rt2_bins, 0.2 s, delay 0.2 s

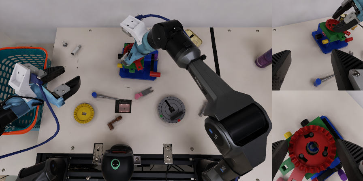R 439 -9 129, 32 38 -87, 76 -65 0, 83. L 308 202 194, 70 -56 -44, -53 -83 19, 66. Camera 109 -27 685, 29 1 -96, 1 -100 -1

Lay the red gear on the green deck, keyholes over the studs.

0 129 127 124 130 129 128 140 128 128 128 128 128 128 71
